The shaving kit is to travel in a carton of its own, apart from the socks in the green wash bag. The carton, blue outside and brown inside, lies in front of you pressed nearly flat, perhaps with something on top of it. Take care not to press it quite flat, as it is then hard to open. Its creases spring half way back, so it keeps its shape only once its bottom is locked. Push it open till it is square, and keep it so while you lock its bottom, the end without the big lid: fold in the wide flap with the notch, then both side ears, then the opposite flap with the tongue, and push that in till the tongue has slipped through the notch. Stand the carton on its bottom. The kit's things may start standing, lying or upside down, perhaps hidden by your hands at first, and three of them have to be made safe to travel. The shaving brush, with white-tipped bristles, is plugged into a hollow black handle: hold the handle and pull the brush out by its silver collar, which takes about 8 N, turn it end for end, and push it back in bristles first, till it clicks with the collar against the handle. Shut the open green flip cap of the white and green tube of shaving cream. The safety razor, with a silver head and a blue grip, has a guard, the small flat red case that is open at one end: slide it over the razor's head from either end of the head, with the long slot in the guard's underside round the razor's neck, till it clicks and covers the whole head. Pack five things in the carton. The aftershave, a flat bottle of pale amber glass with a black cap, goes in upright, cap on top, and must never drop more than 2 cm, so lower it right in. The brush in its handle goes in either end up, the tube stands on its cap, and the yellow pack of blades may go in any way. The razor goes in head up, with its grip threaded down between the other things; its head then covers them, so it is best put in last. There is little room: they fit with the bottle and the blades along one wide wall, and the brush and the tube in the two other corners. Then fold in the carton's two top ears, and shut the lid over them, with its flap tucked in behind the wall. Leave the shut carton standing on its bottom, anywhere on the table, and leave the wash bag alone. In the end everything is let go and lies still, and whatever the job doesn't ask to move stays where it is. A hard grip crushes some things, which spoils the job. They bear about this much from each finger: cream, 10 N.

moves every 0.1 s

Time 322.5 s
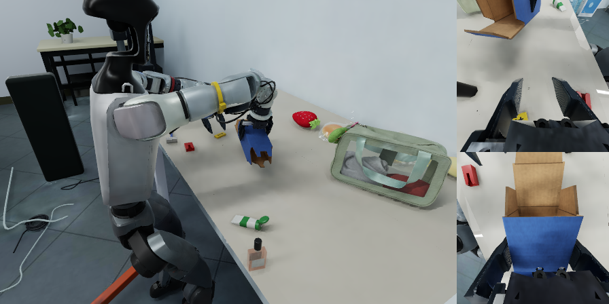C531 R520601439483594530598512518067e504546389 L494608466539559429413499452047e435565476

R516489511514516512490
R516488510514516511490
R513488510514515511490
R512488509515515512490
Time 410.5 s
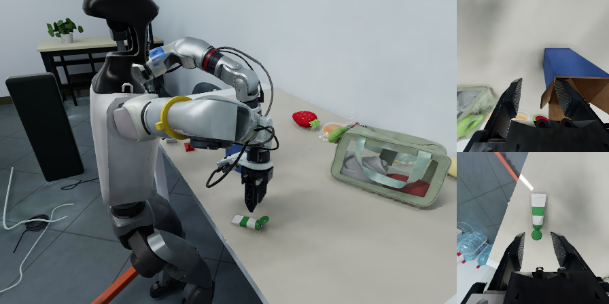C531 R516607367499599486549513586043e496540336 L521598422511599503424506564050e474535443

L501526501
L498517504
L494508505
L491503507
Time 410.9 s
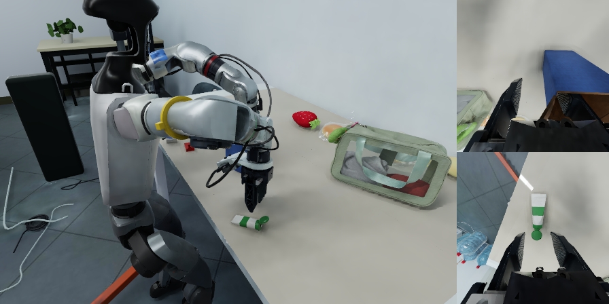C531 R516607367499599486549513586043e496540336 L520603424511599503423507564050e474538444

L491502507
L491502507
L491502506
L493502504e498501507
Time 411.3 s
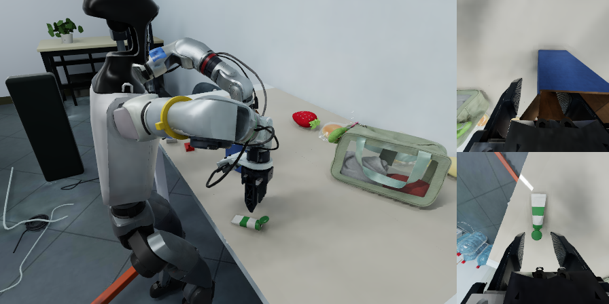C531 R516607367499599486549513586043e496540336 L517603426511599503423507564050e473536447

L496502501e499503504
L500493497
L502484495
L505470493502502500500
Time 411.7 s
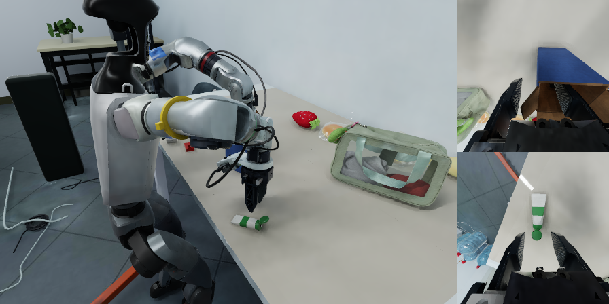C531 R516607367499599486549513586043e496540336 L518599427511599505423506564050e472535447

L505460492502501498500
L504456491503501498500
L503456492503501498500
L502472495
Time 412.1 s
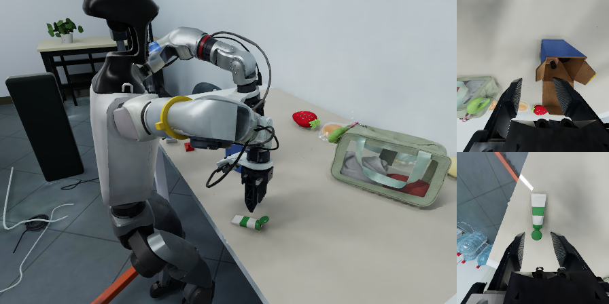C531 R516607367499599486549513586043e496540336 L520584425515599508424506565050e471529444

L500488496
L499500498
L499501498
L499501498
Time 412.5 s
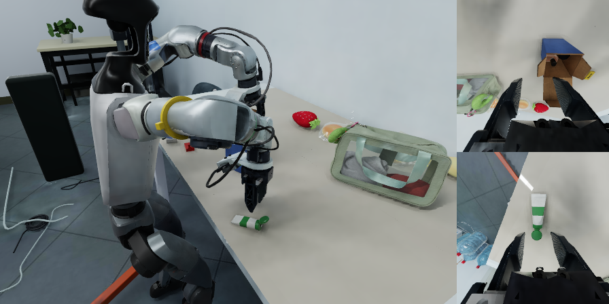C531 R516607367499599486549513586043e496540336 L520582424515599508424506565050e470528443

L499501498
L499501498
hold
hold
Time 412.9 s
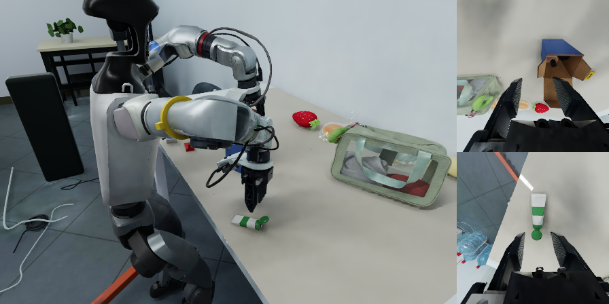C531 R516607367499599486549513586043e496540336 L520582424515599508425506565050e470528443

hold
R499511500
R497521500500499500500
R498525499
R500522498
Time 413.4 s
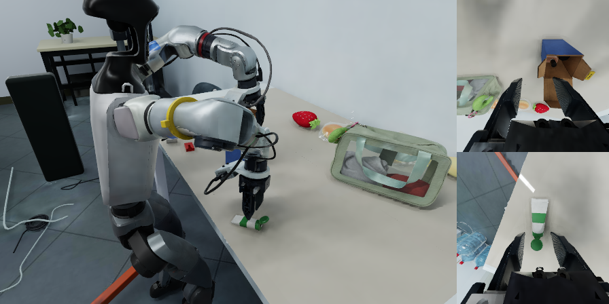C531 R515614367498599485547514587043e498541338 L520582424515599508425506565050e470528443

R502520497
R503519496
R503512497
R503505498
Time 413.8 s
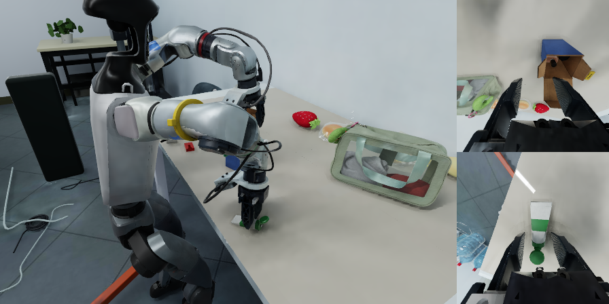C531 R515619367498599486547513587043e500543339 L520582424515599508425506565050e470528443

R502500499500500498495
R502500499499500499495
R501500499499500499494
R501500499500500500494
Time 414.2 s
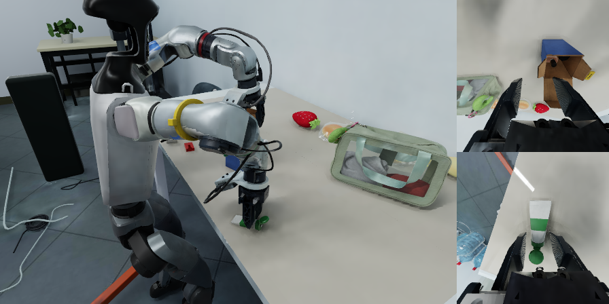C531 R515620366499599485547513587037e500543340 L520582424515599508425506565050e470528443

R501500499500501500494
R500500500500500500494
R500500500500500500494
R500500500500500500494
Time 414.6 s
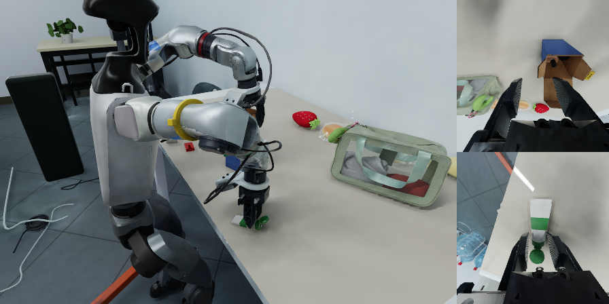C531 R515620366499599485548513587029e500543340 L520582424515599508425506565050e470528443

R500500500500500500494
R500500500500500500494
R500500500500500500494
hold
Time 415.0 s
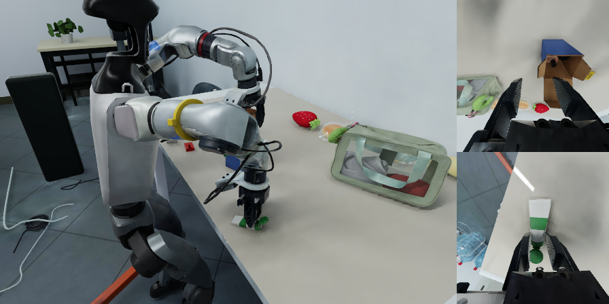C531 R515620366499599485548513587024e500543339 L520582424515599508425506565050e470528443

hold
hold
R500485503500498499507 L500496501497498499495
R501470505499497497500 L500492501494497498495
R501467505500496497500 L500490501493496498494
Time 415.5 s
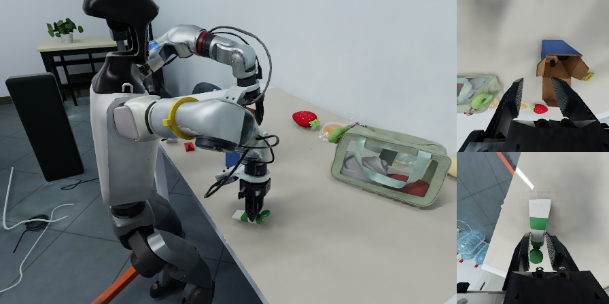C531 R516613367502599485547512587024e498541338 L520581424515599505423508563045e470528445

R501471512498491494500 L501488499491496498494
R503474518497486491500 L501485499489495498494
R506474524496482487500 L501483500488495498494
R508475524496482486500 L501483500488495498494
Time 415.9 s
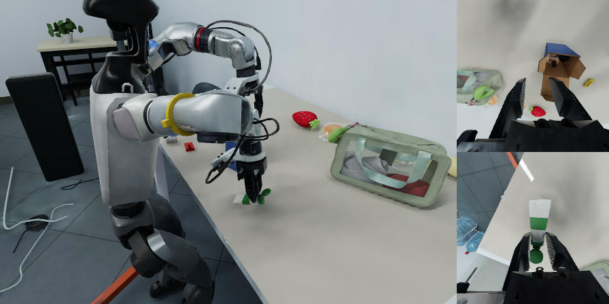C531 R517604373515597483533512594024e498538339 L520576425517598494419517557037e467527448

R508476525496482486500 L501483499488495498494
R508476525497482485500 L501483499487494498494
R508476525497482485500 L501483499487494498494
R508475525497482485500 L501483500487494497494
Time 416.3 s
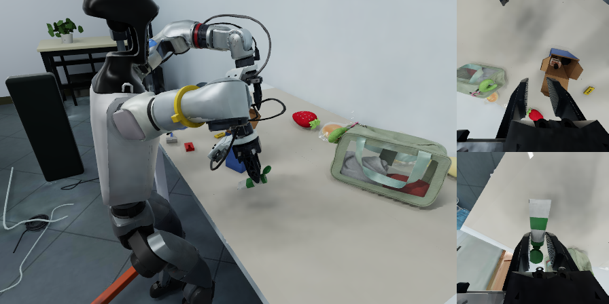C531 R519597381534592484513512598024e500535345 L520571425520596482416526548028e465526452

R509475525497482485500 L501482500488494497494
R509475525497482485500 L501482499488494497494
R508475525497482486500 L501483497487495498494
R508475526497482486500 L501483498487495498494
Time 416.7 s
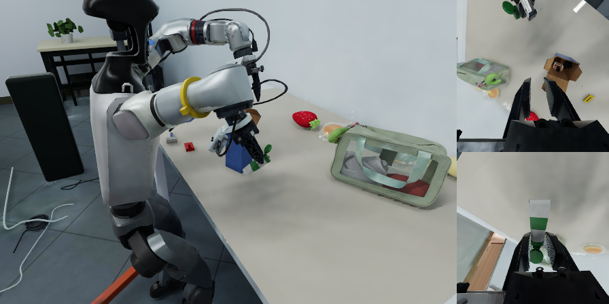C531 R521589389552585490494516599024e501531350 L521565426524592471414534537020e462526455

R508475526497482485500e497482516 L501482499487495498494
R508474526497481485500e495480517 L501481499487495497494
R508476524496482486500 L502481499487494497494
R507479522495483487500 L502482499487494497495
